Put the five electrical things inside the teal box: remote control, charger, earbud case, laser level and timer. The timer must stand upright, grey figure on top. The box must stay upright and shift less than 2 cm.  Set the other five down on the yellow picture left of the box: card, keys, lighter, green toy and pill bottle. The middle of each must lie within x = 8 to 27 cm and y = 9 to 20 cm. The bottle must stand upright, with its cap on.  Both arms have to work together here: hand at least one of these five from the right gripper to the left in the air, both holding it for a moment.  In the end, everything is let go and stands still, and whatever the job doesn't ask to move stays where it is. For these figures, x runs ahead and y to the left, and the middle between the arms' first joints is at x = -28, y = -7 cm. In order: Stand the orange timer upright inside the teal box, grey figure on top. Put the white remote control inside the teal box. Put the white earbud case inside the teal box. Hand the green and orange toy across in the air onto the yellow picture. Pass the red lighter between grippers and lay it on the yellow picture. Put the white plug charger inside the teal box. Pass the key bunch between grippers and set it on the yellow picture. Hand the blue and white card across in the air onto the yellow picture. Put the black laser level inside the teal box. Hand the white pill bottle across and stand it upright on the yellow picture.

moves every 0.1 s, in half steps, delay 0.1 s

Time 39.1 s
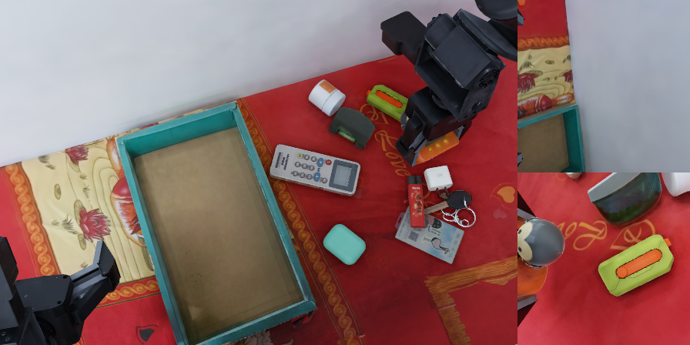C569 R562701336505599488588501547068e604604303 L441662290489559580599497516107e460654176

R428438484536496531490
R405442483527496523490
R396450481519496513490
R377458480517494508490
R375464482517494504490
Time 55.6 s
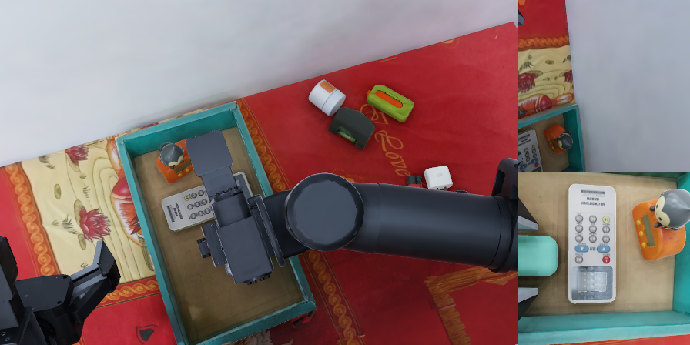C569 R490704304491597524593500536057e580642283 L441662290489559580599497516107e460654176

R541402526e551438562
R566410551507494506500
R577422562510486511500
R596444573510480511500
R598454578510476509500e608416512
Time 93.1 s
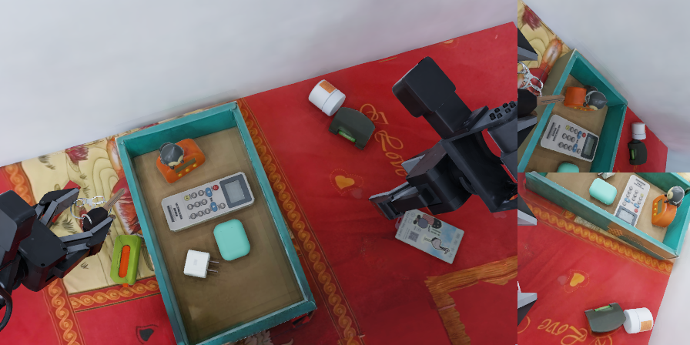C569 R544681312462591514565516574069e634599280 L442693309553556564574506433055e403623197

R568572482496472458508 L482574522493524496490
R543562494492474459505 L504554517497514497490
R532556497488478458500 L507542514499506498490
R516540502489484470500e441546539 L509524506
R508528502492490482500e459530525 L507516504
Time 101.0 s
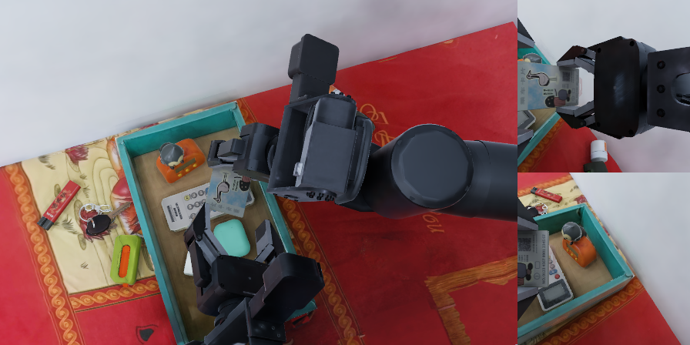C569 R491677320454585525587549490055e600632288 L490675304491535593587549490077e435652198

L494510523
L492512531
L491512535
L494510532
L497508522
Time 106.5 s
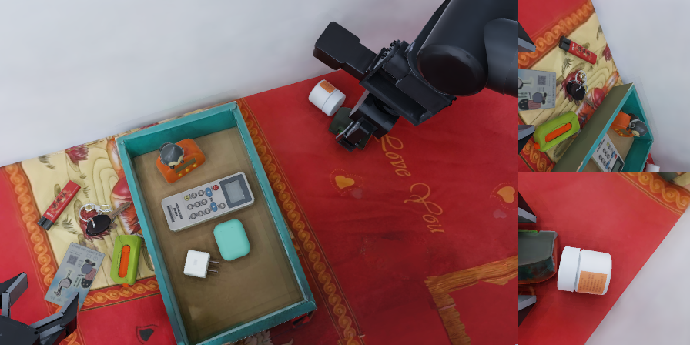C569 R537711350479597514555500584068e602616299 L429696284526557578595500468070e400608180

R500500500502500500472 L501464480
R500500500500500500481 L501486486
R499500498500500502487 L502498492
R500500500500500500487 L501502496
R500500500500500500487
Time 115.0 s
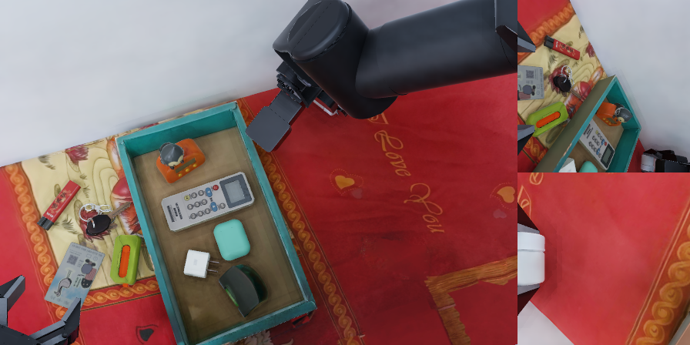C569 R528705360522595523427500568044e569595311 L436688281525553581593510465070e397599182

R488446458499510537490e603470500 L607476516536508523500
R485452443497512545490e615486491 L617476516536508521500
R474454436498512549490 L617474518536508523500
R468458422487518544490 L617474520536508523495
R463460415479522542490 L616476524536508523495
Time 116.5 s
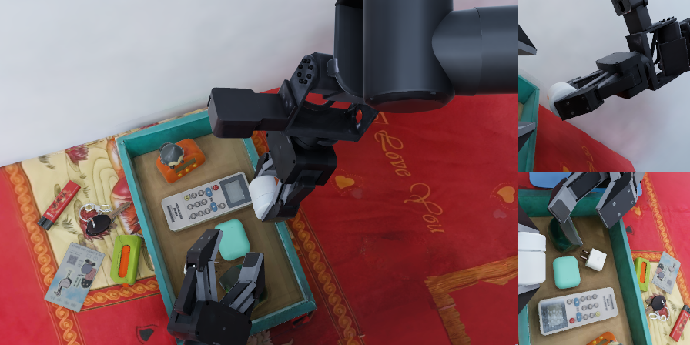C569 R500680307465586464477530593044e592600308 L492677295527505596568570478065e428644179

R462494478474498488490
R474498489485498492490
R491502496493500496490
hold
hold
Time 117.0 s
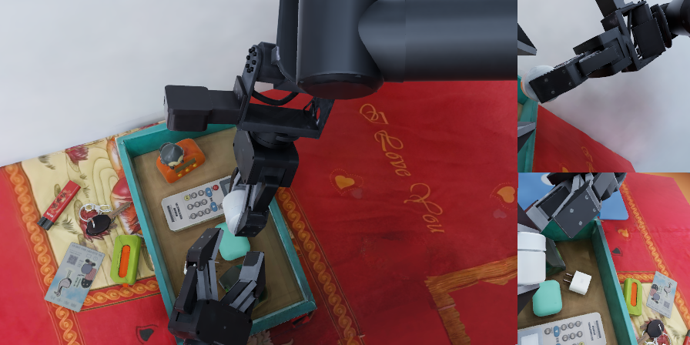C569 R494679302473581449478547586044e579601310 L492677296527505596568570478065e428644179

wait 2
L501500506
L501498515
L502498527
L503496538
L505496540
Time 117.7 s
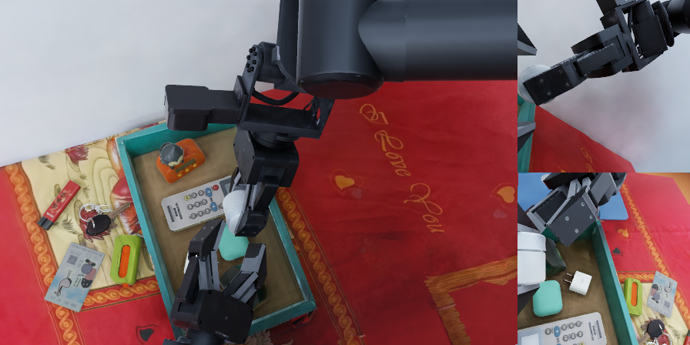C569 R494679302473581449479547586044e579601310 L493677299527505596567570477065e429645181

L506496536
L505500524
L503500515
L501502506500500500463
L500500502500500500463
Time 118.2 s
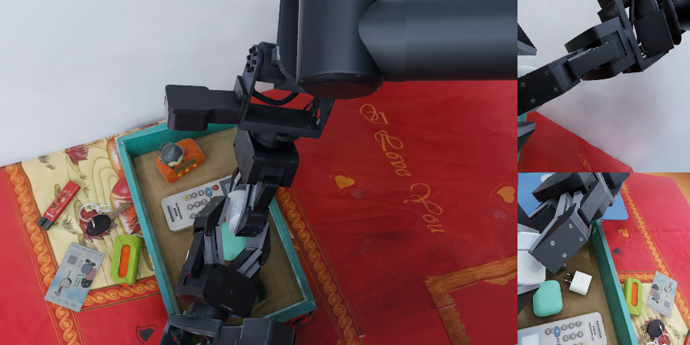C569 R494679302473581449479547586044e579601310 L494676306527505596567571478060e432648185

L500500500500500500474
L500498500500500498488
L500498500500500498488
L500498500500500500488
R500500500500500500504
hold
R500498500500500500514
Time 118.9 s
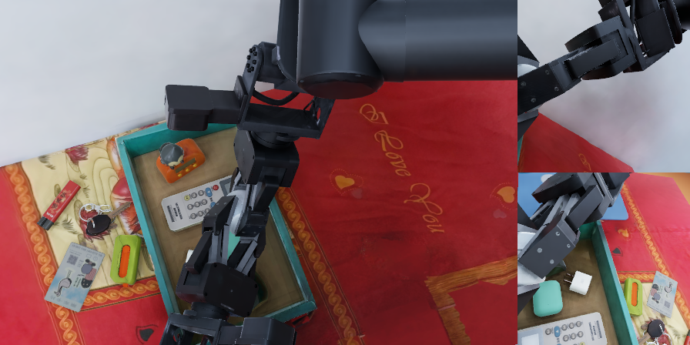C569 R494679302473581448479547586044e579601310 L494677306527505596567570478041e432648186

R501498502500500500507
R504488507500500500510 L499498498
R507480514502500500505 L499500496
R512462526 L491500485499498498490
R515446532 L485502476
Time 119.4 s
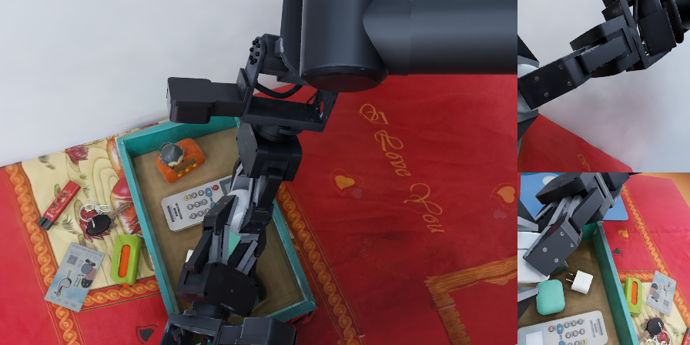C569 R495676303473581448479547585056e580599311 L494676306527505596568570478041e431648185

R517436539 L457504475487494493490
R517432541 L433504478478490488490
R513448532 L403506493468486486490
R507464522 L387512506461484482490
R504482509 L379516524459482482490
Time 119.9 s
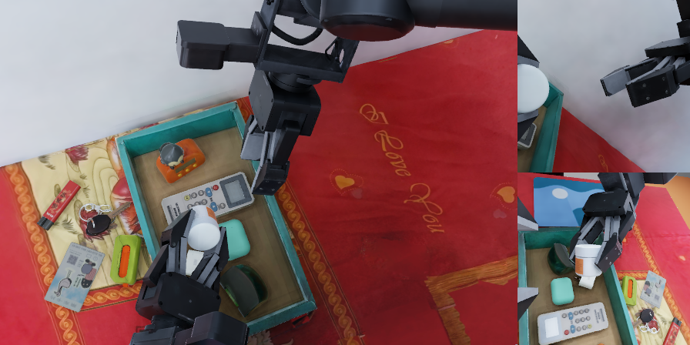C569 R499663311472581448479547585056e583591312 L478679302520522595577557471041e425642180

R501494504 L382520535460482480490
L388526553460482480490
L391528566461480482490
L401536579462478480490
L412542583462480480490
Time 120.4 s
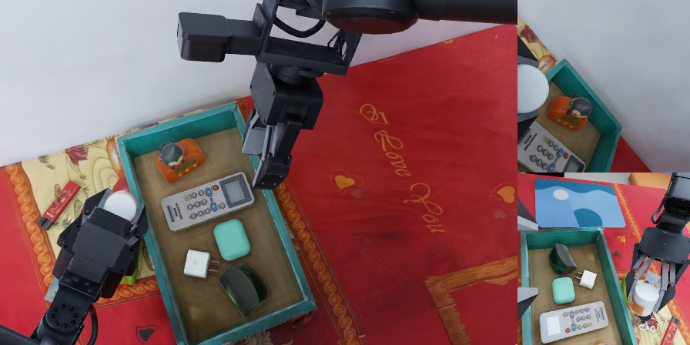C569 R499661312473581449479547586056e583590312 L451689312513556582590528466041e420640188

L430546586464482481490
L442546587467482482490
L462546571473486485490
L476542556478490488490
L490536535487494493490
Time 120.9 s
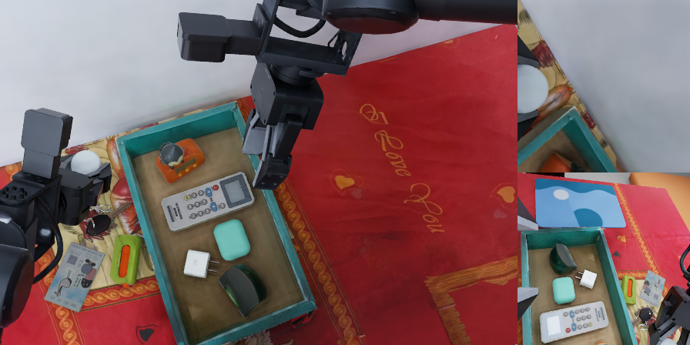C569 R499661312473581449479547586056e583590312 L436702330514576563597503475041e424645214

L497530522495496497490
L500522510
L501514504
L500504502
L502502500
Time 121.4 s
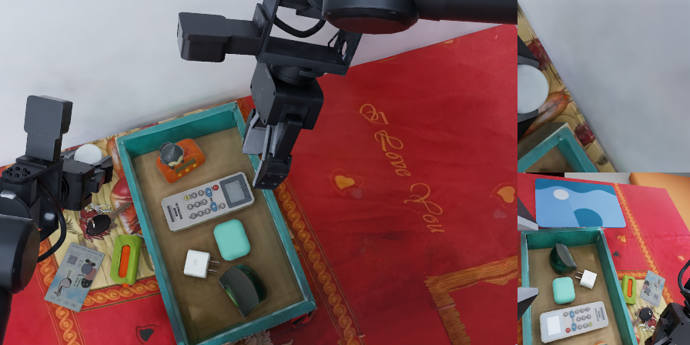C569 R499661312473581449479547586056e583590312 L435708333514579560597500477041e426645221

hold
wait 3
L500500500500500500516
L500500500500500500516
L500500500500500500512
hold
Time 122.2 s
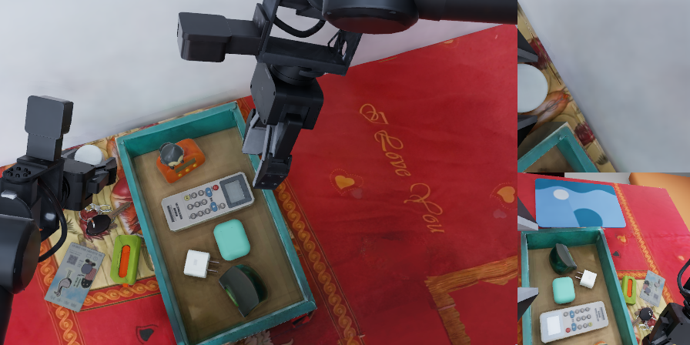C569 R499661312473581449479547586056e583590312 L436708334514579560597500477054e426645221

L500494500
L499486498
L496462491
L491442485
L490424483
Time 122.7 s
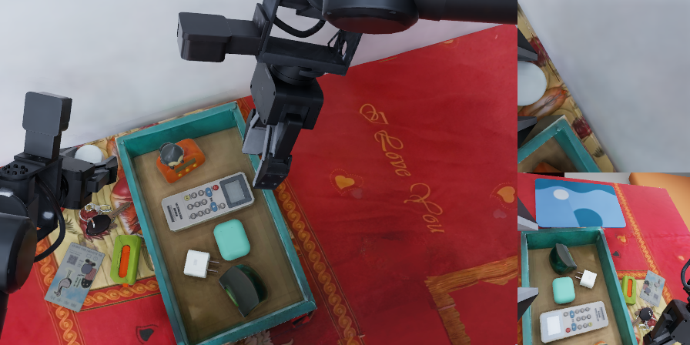C569 R499661312473581449479547586056e583590312 L436703332515579560597499477055e425644220

L491418479
L491434485
L490456489
L494480492
L494492499
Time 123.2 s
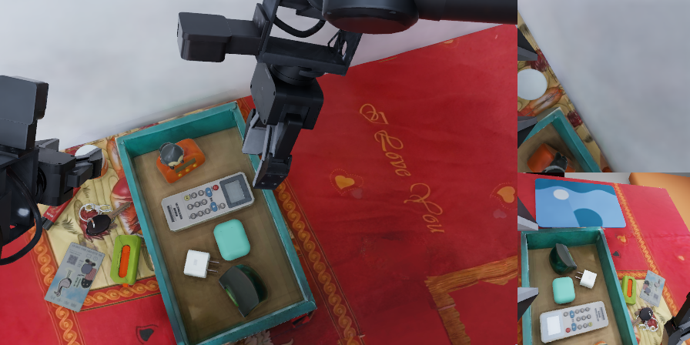C569 R499661312473581449479547586056e583590312 L435688329515579560597499477055e422642218

L497502497
L497502497
L497502497
L497502497
L497502497
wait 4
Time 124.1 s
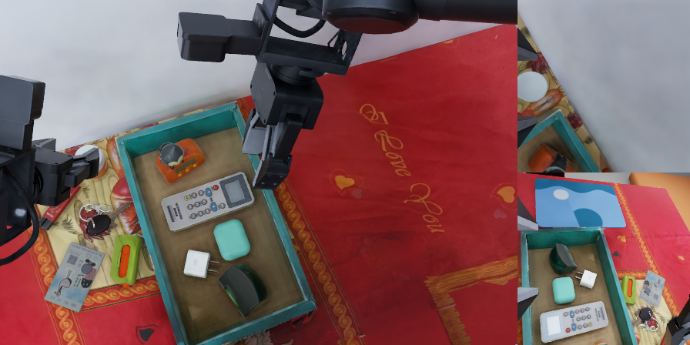C569 R499661312473581449479547586056e583590312 L435687329514579560597500477055e422642218

hold
hold
hold
hold
hold
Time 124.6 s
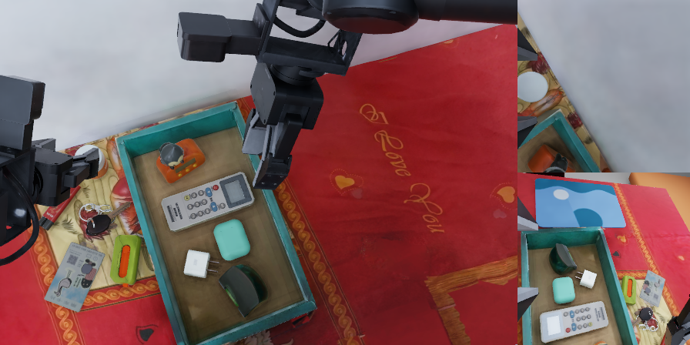C569 R499661312473581449479547586056e583590312 L435687329514579560597500477055e422642218

hold
hold
hold
hold
hold
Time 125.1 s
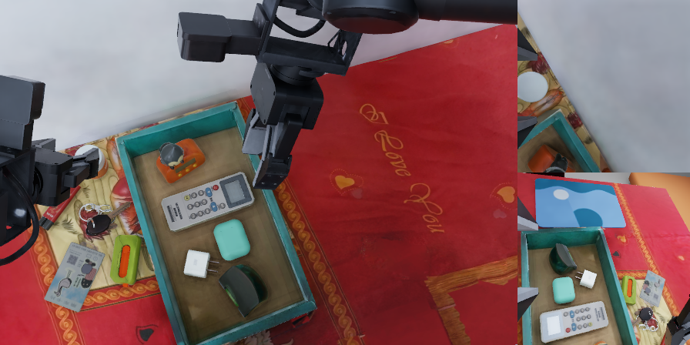C569 R499661312473581449479547586056e583590312 L435687329514579560597500477055e422642218

done
